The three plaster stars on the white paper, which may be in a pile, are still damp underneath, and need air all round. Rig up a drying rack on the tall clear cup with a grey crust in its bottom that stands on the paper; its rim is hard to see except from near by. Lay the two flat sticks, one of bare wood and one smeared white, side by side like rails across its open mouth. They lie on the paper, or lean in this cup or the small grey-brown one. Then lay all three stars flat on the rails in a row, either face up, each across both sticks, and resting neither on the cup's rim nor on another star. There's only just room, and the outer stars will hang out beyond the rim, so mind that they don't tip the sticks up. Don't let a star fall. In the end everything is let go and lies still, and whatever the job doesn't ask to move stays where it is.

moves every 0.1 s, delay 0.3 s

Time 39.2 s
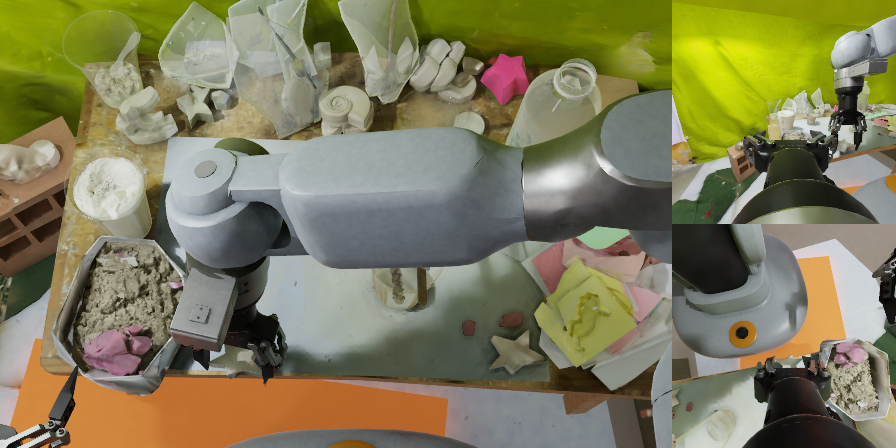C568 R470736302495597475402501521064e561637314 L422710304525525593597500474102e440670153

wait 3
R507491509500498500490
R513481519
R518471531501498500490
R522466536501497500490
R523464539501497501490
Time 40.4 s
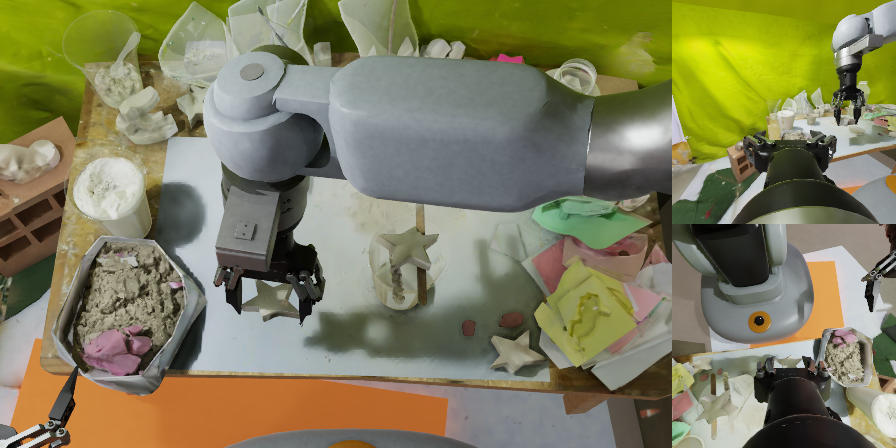C568 R482719316497596474401501514064e570626314 L422710304525525593597500474102e440670153

R525465539501497500490e508471495
R527478531501498501490e511473494
R533492526502498500490
R533500518501498499490
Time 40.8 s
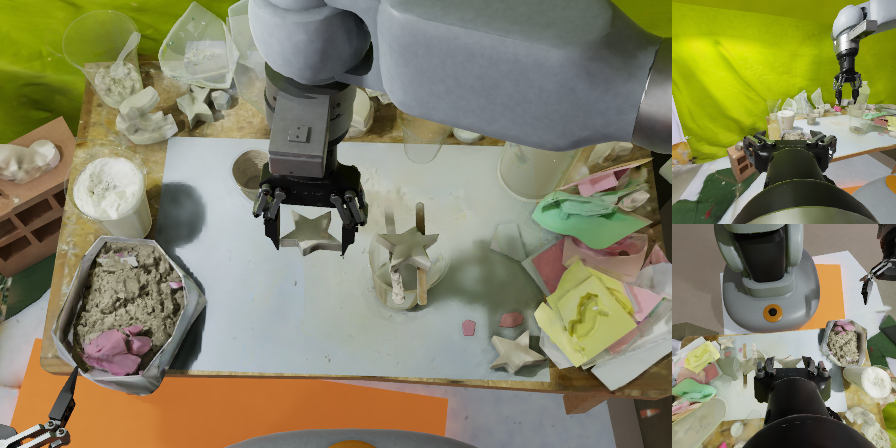C568 R493705329499596473400501508064e575615313 L422710304525525593597500474102e440670153

R531507511501498499490
R527513506500498500490e512489494
R523515500e508486495
R520510502500499499490
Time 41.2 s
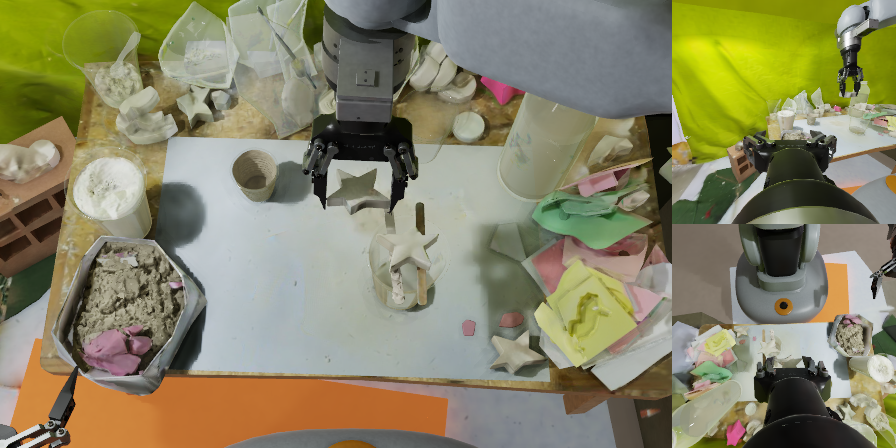C568 R507702339500597475400501504064e581608310 L422710304525525593597500474102e440670153

R514509502
R509510500500498500490
R508510498e499492499
R506508498e498489498
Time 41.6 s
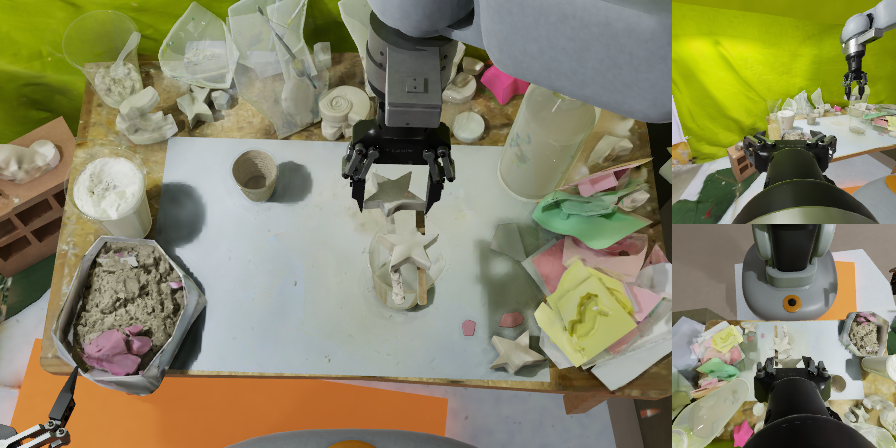C568 R514707339500597475400501503064e585605308 L422710304525525593597500474102e440670153

R506506500
R502506500
R500507499
R499507498
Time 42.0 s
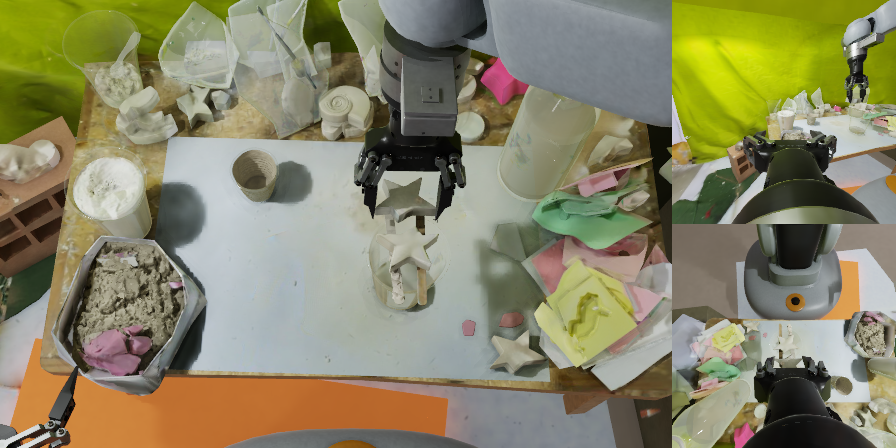C568 R517710339500597475400501502064e585604308 L422710304525525593597500474102e440670153

R499507498e496498501
R499505499e496496500
R501502500
hold
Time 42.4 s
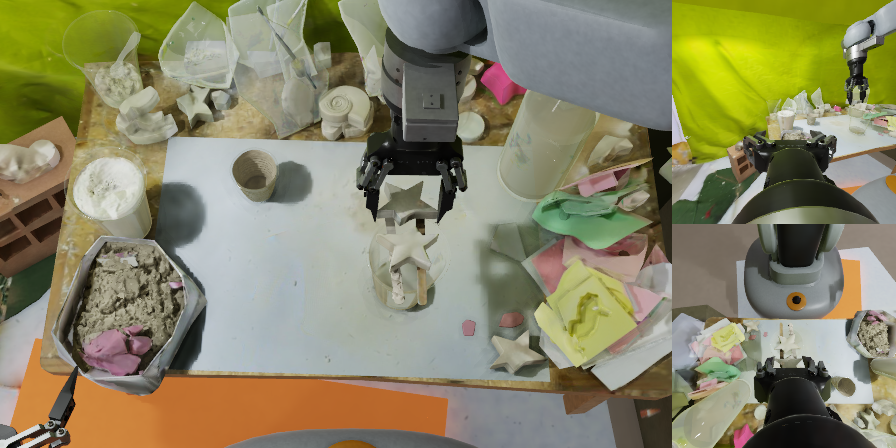C568 R517712338500597474400500502064e585604308 L422710304525525593597500474102e440670153

hold
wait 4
R500500500500500500518
R500500500500500500518
R500500500500500500516
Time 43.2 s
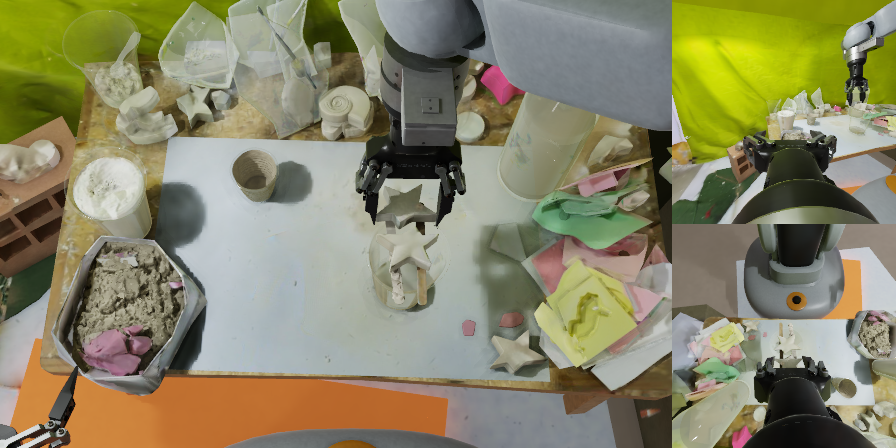C568 R517713338500597474400501501064e584604308 L422710304525525593597500474102e440670153

R500501500500500500505
hold
hold
hold
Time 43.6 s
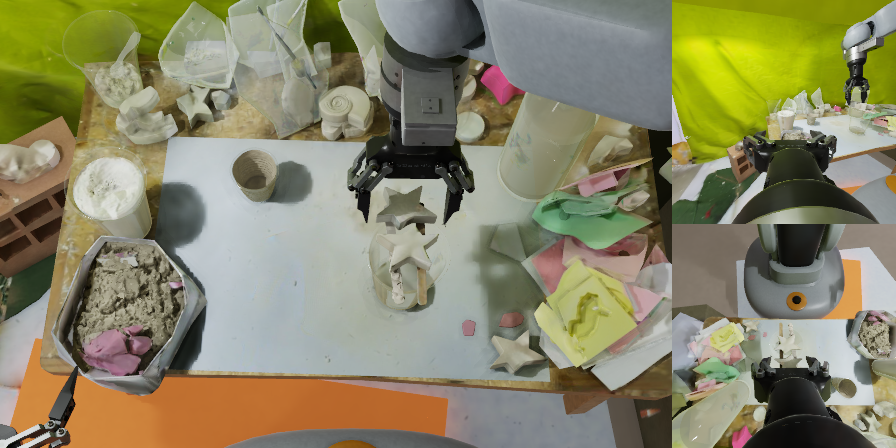C568 R517713338500597474400501501081e584603308 L422710304525525593597500474102e440670153

R504488501
R508475501
R520477500502499500500
R530486495502498500500
R533492491501498500500
R533496489502497500500
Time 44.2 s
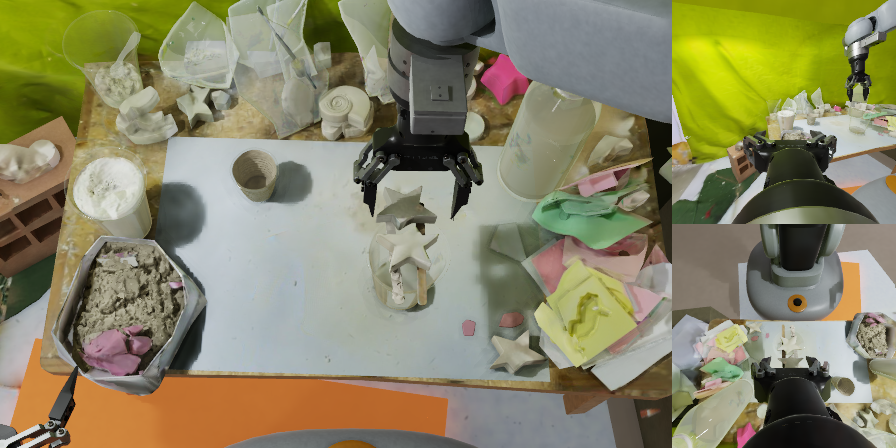C568 R521706338501597475400501500081e588601305 L422710304525525593597500474102e440670153

R533499487502497501500
R530500485501497501500
R524510482
R518520478501497500500
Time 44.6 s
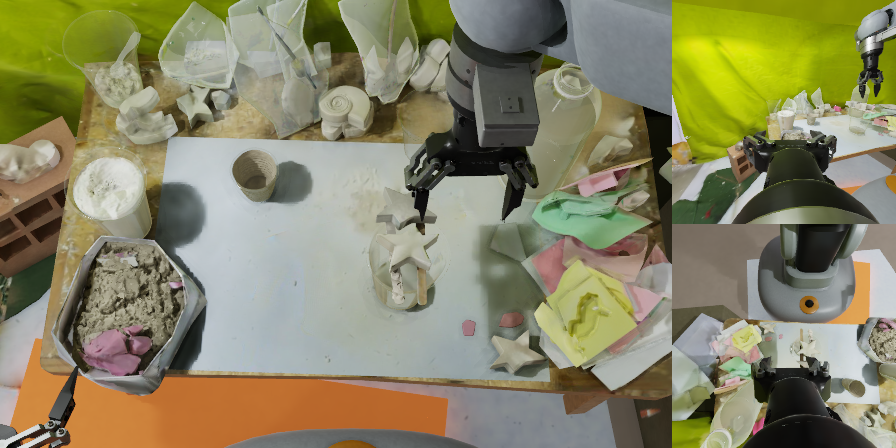C568 R533705335501598478400501497081e598598300 L422710304525525593597500474102e440670153

R515523476
R511525475500498501500
R509527477501498501500
R508528475500498500500
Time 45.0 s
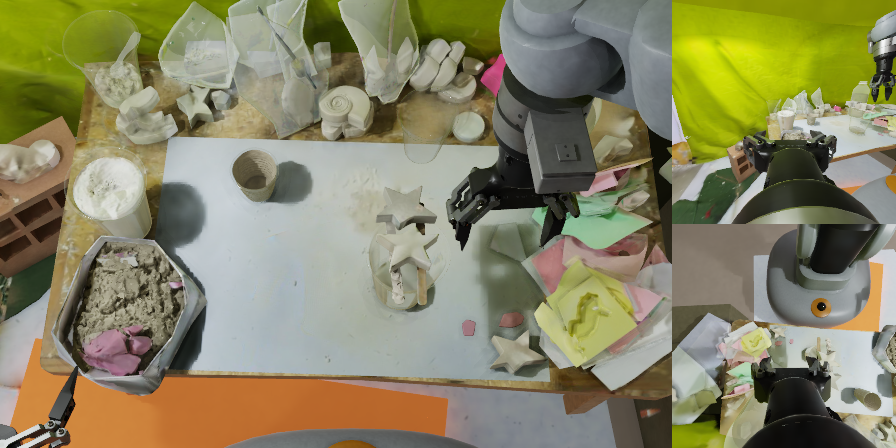C568 R543711327502598480400501493081e609601293 L422710304525525593597500474102e440670153

R507527475500498500500
R506525477500498500500
R506522479
R505517483500499500500
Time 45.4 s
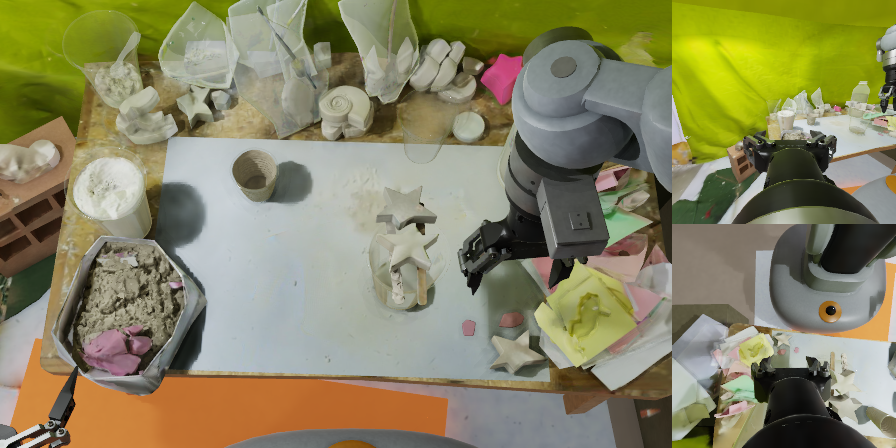C568 R546720320502598483400501490081e613606291 L422710304525525593597500474102e440670153

R504515488
R501513491
R501511493500499500500
R502509494
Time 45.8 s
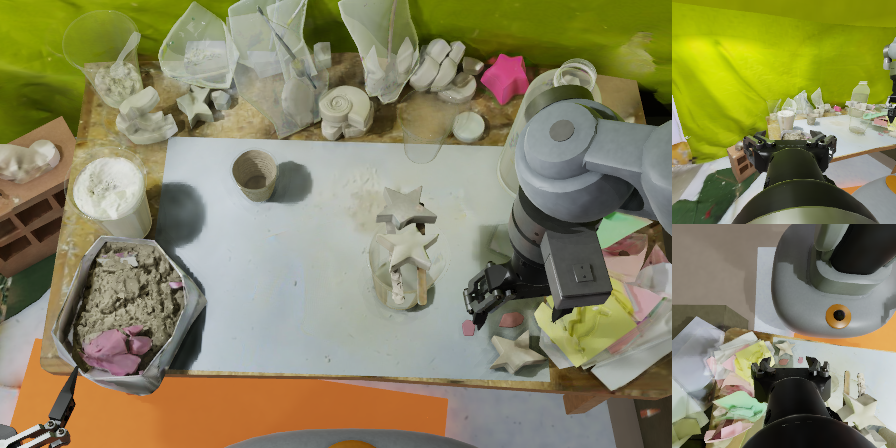C568 R548729313503599483401501488081e616611289 L422710304525525593597500474102e440670153

R501507495
R501506496
R501505497
R501505497
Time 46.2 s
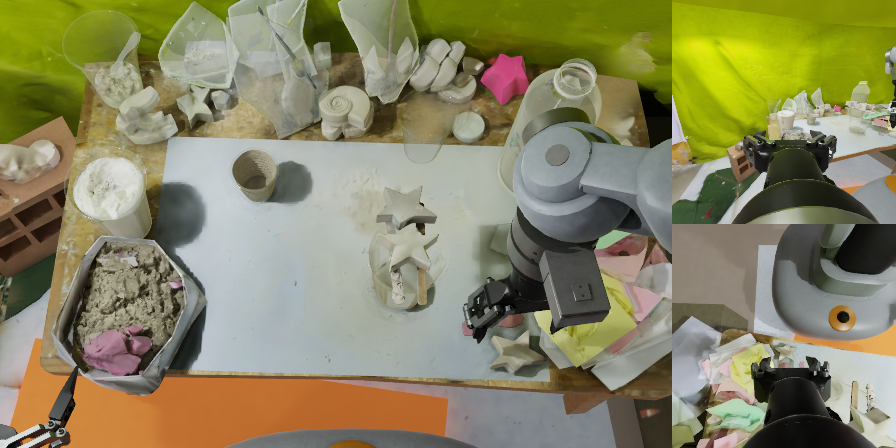C568 R548732311503599484401501487081e617613289 L422710304525525593597500474102e440670153

R501506497
R501504497
R501502498
hold
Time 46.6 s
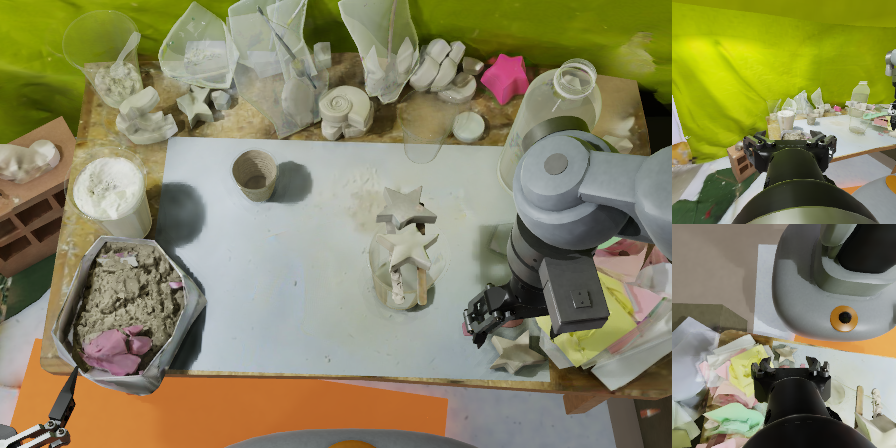C568 R548735310503599484401501486081e617614289 L422710304525525593597500474102e440670153

Re499496500
Re499495500
hold
hold
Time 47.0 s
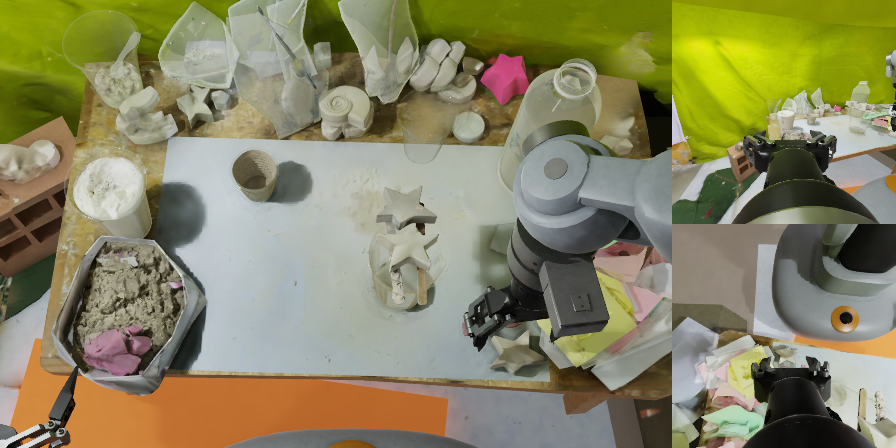C568 R549735310503599483401501487081e617615289 L422710304525525593597500474102e440670153

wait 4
R503506491
R507513482
R506517484
R502516492
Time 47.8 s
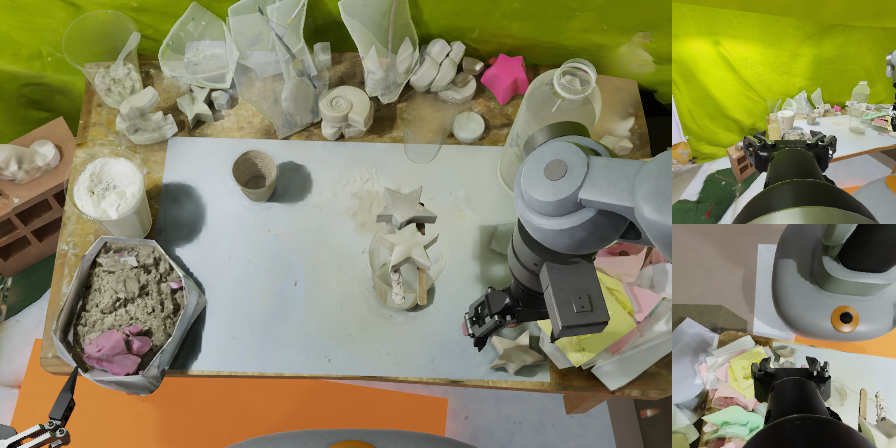C568 R549736309503599484401501487081e617614289 L422710304525525593597500474102e440670153

R501512499
R502509500
R501505501500501500460
R501502500500501500460
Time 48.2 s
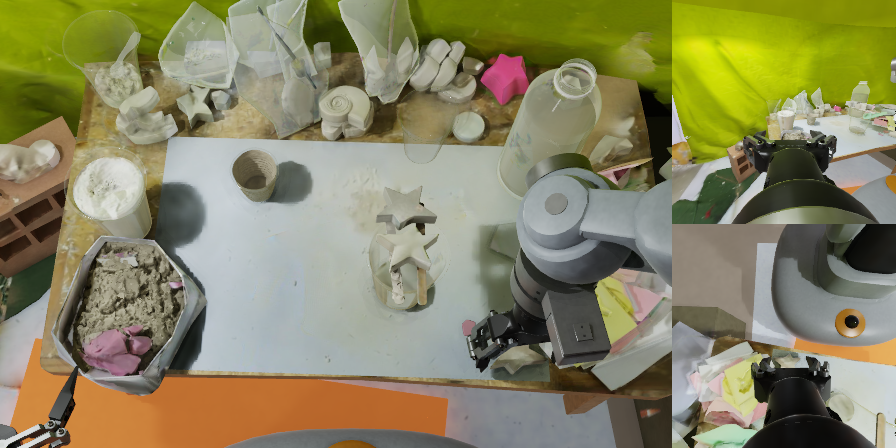C568 R550741305503599484401501487081e618617288 L422710304525525593597500474102e440670153

R501501501500500500460
R501501500500500500460
R501501500500500500460
R501501500500500500460
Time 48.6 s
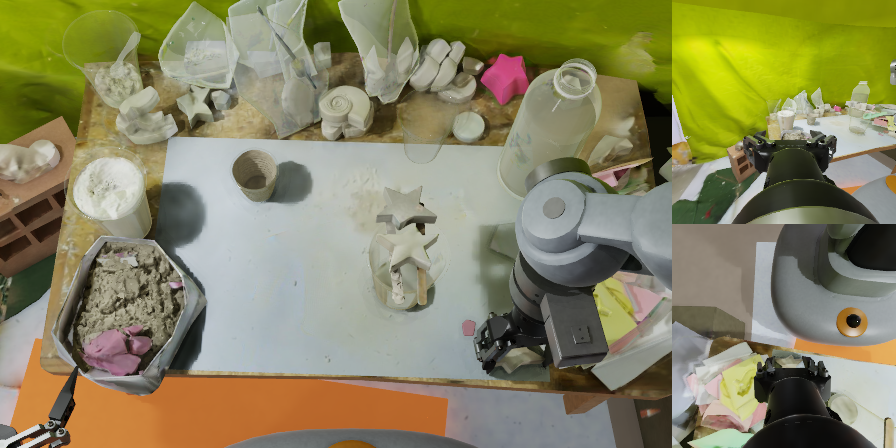C568 R550743305503599483401501487064e617618289 L422710304525525593597500474102e440670153

R501496500
R501492500
R501481501
R501474501
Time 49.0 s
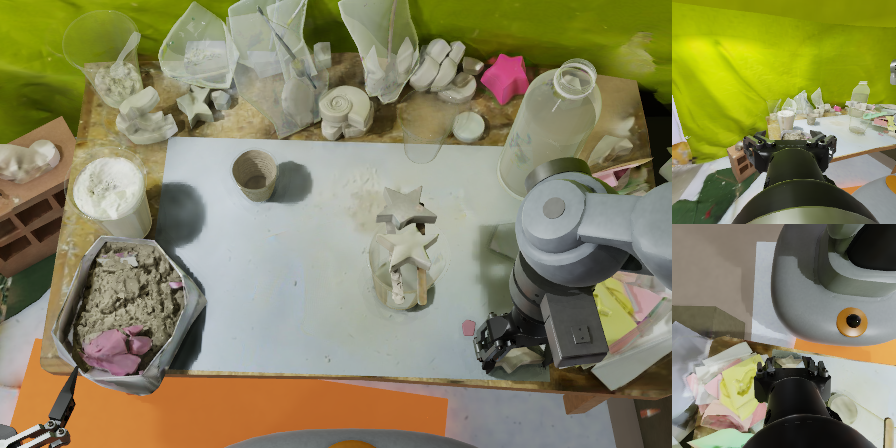C568 R550743305503599484401501487064e618617288 L422710304525525593597500474102e440670153

R500482503
R500493502
hold
hold
